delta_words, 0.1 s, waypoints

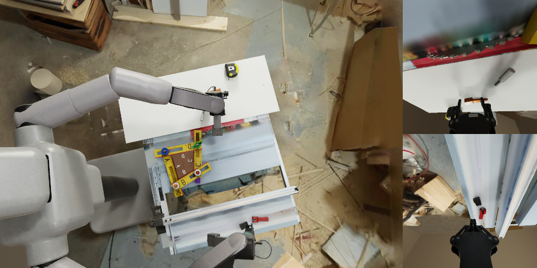R 199 1063 -194, 34 94 0, -1 0 100, 0. L 69 1116 402, 7 88 47, -100 8 -1, 61. Camera 1135, 0 98 19, 100 0 0

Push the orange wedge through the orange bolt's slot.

R left 1 down 1 tipaway 0 L left 1 down 1 away 1 tipaway 0 open 1
